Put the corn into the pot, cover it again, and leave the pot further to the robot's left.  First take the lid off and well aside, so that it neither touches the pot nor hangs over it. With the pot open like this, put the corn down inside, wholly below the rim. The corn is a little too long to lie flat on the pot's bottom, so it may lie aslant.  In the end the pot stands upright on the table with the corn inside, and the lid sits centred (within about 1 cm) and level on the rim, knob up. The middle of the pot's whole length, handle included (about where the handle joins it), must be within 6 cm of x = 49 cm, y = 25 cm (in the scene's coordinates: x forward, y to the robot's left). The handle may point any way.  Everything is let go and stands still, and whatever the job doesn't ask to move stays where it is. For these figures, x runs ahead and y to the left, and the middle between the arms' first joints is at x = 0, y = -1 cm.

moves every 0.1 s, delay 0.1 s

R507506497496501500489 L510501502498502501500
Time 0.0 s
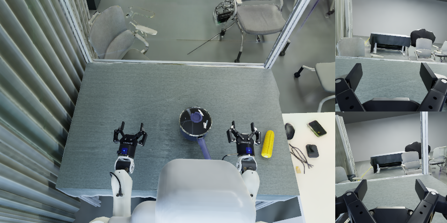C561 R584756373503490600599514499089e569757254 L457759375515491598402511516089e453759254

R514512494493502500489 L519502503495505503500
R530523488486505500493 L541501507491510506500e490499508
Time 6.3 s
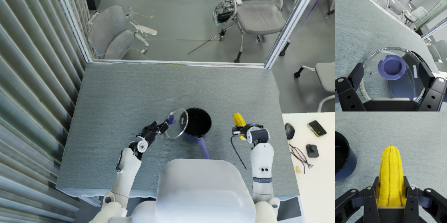C561 R585769372496580560599496512046e586746276 L492779384553532579429567521085e446753276

L500503499e496499501
Le495499502
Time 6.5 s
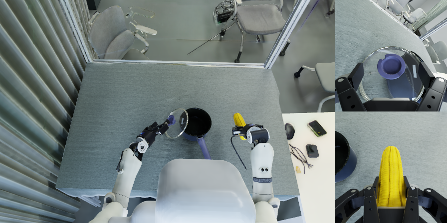C561 R585769372496580560599496512046e586746276 L493780384553531579430569520085e447753276

hold
L500498502
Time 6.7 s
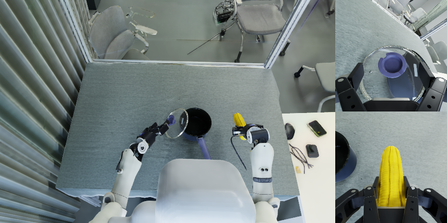C561 R585769372496580560599496512046e586746276 L493780383552531579430568519085e446753276

L500498502
hold
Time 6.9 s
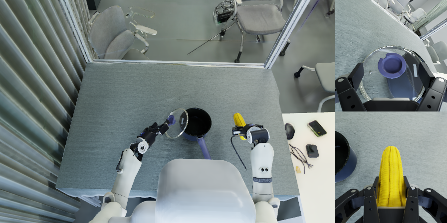C561 R585769372496580560599496512046e586746276 L493780384552531579430568520085e446753276

hold
hold
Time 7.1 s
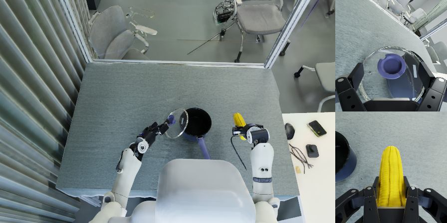C561 R585769372496580560599496512046e586746276 L493780384552531579430568520085e446753277

L504504503
L508508506
L516512509
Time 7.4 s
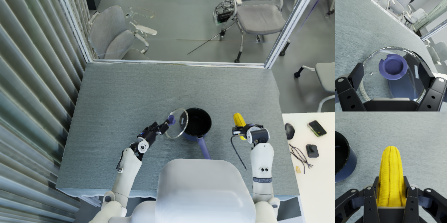C561 R585769372496580560599496512046e586746276 L493781385552531580429568519085e447753277

L520515512
L520514512e510490522
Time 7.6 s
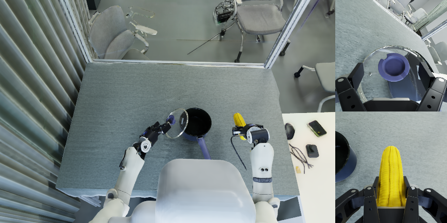C561 R585769372496580560599496512046e586746276 L496784387552531580429568519085e449752280

L518512512e508489522
Re507497500 L512508508
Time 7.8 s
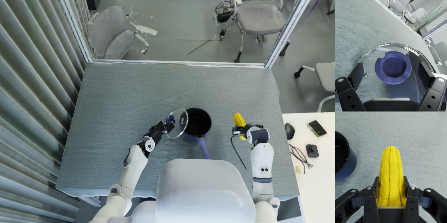C561 R585769372496580560599496512046e586746276 L500787389552531580430568519085e451750284

Re508497499 L509504505
L505501502500501499460
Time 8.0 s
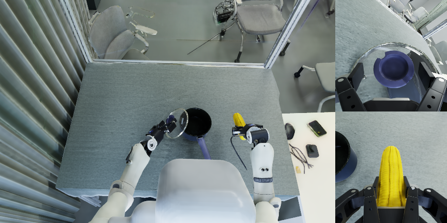C561 R585769372496580560599496512046e587745276 L502789390552531580429568519085e453749287

L503500501500501500460
L501500500500500500460
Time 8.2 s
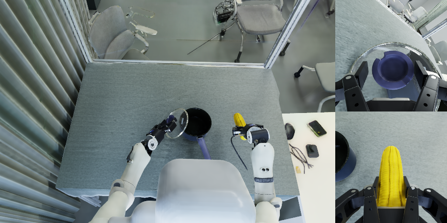C561 R585769372496580560599496512046e588745276 L503789391553531579430568520068e453748288

L501501499500500500460
L501501499500500500460
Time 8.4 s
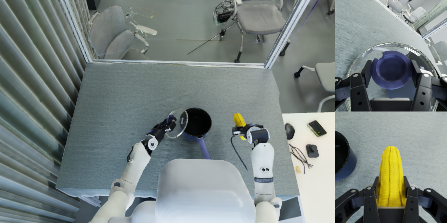C561 R585769372496580560599496512046e588745276 L503788391553531579430568520062e453748288

L501501499500500500460
L499496499
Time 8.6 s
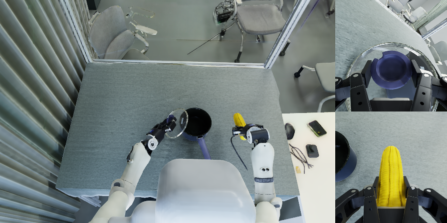C561 R585769372496580560599496512046e588745276 L503788391553531579430568520062e453748288

L497492499
L490480499500501502490
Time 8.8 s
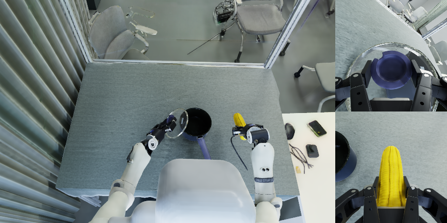C561 R585769372496580560599496512046e588745276 L503788391553531579430568520062e453748287

L483470500500500504490e475501494
R492501501498497500490 L472466498502501512490e465499494
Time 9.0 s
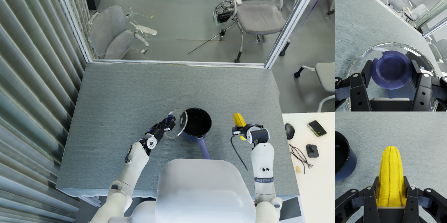C561 R585769372496580560599496512046e588745276 L502786390553533578429567520062e451749286

R484501503497494500490 L466469494502503520490
R465499507495489500490e496491519 L463474494502503523490
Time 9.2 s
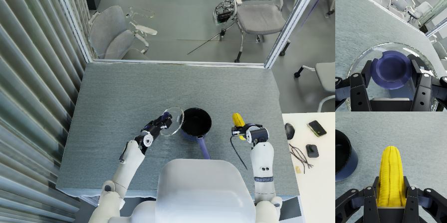C561 R583769372494581559599496515046e588744277 L495778390549539578421558521062e442748285

R449497510493486499490e490488527 L464477494502503525490
R443493513493485498490 L464478494502503526490
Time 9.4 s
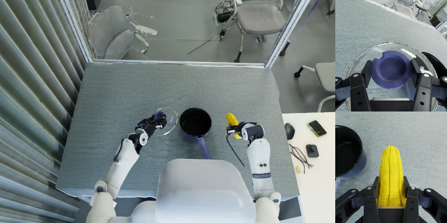C561 R574769373489583554597497524046e587743281 L487774388543546578413543523062e435747285

R439492514494485499490 L465476495503504525490
R439494514494485500490 L470480496503503521490
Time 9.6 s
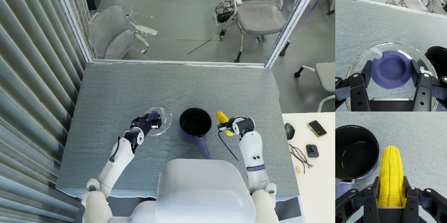C561 R563768376485586548594498534046e583740288 L479771387535553577407526525062e428744286

R439497514493485500490 L474482497502502518490
R447500512494488499490e476478530 L483487498501502513490
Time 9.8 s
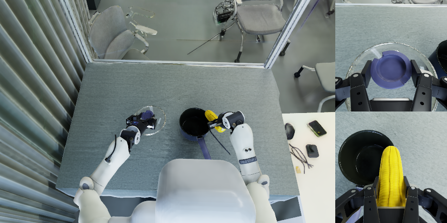C561 R550768379480589542590500544046e577737294 L473768386529556577404511527062e423741287

R454501510496489499490e480478525 L489489501502501508490
R472502507497493499490 L496493501501501503490
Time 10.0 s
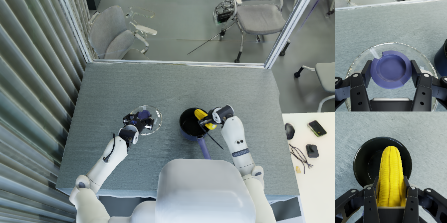C561 R540769382477590536586502551046e572733300 L470766385525558578404503528062e420739287

R481501504498495500490 L499495501
R491501502 L500496501
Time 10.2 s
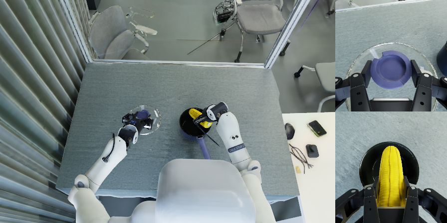C561 R535769383476591534584502555046e570730303 L469766385524558578404501529062e420739288

R496500500 L500496501
L500496501
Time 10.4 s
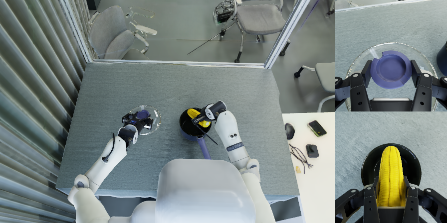C561 R533769384475591533583503556046e569729304 L469766385524558577404501529062e420739288

L500497501
L500498501
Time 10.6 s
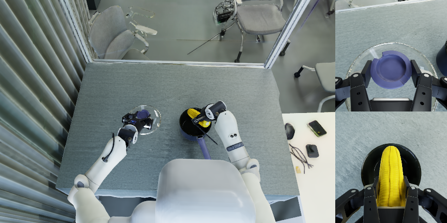C561 R533769384475591533583503556046e569729304 L469765386524558578404501529062e419738288

hold
hold
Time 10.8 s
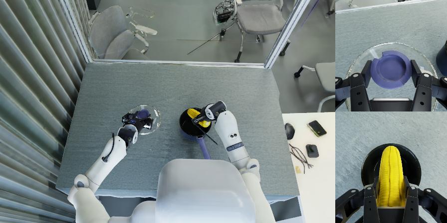C561 R533769384475591532583503556046e568729304 L469765386524558578404501529062e419738288

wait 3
R500506501
R499512502
R499521503
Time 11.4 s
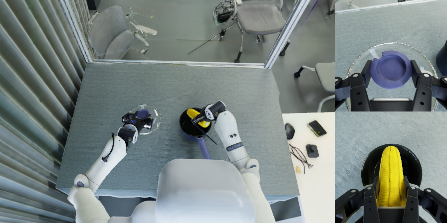C561 R533771384475591533582503557046e568729304 L469765386524558578404501529062e419738288

R498526503500501500490
R498528503
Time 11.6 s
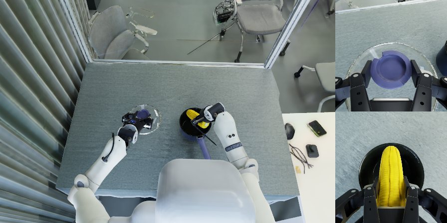C561 R533775385475591533583503556046e567729304 L469765386524558578404501529062e419738288

R498528503
R499527503
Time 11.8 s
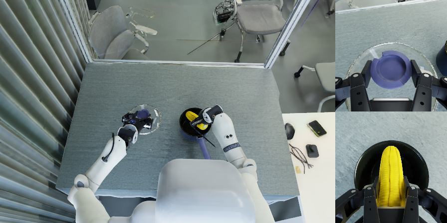C561 R532781385475591533583503556046e565729304 L469765386524558578404501529062e419738288

R499526503
R499522502
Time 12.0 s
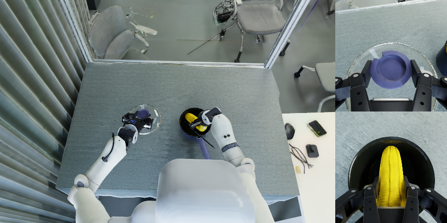C561 R532787386475591533583503556046e564729305 L469765386524558578404501529062e419738288

R500518501
R500512501
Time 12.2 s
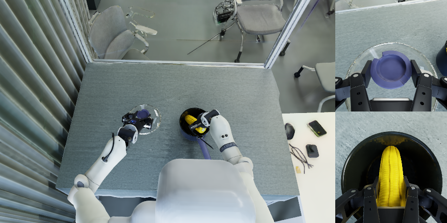C561 R532791386475591533583503556046e562728305 L469765386524558578404501529062e419738288

R501508501
R500502501501500499514
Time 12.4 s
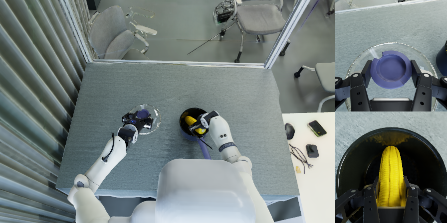C561 R532794386475591533583503556046e561728306 L469765386524558578404501529062e419738288

R500499501501501499512e504499501
R501500500500501500509e505498501
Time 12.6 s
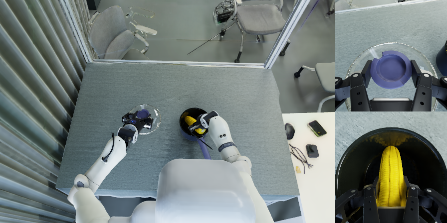C561 R531795386475591533583503556051e561727306 L469765386524558578404501529062e419738288

R505500502
R502499503
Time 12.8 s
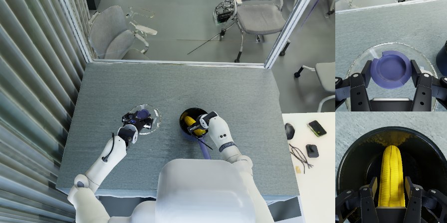C561 R531795386475591533583503556056e561727306 L469765386524558578404501529062e419738288

R501499501
hold
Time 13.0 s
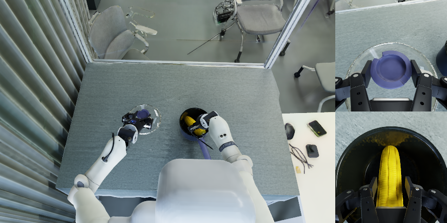C561 R532795386475591533583502556056e561727307 L469765386524558578404501529062e419738288

hold
R502501500
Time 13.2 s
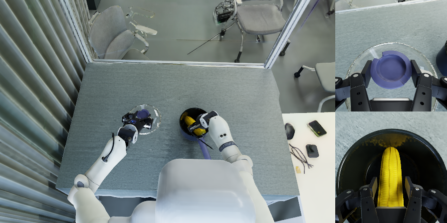C561 R531794386475591533583502556056e561727307 L469765386524558578404501529062e419738288

hold
hold
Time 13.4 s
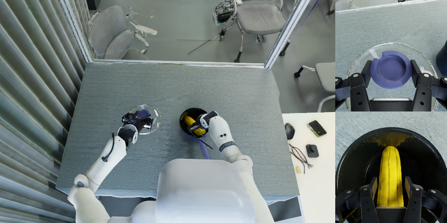C561 R532795386475591533583502555056e561727307 L469765386524558578404501529062e419738288

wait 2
R500490500
R500482499
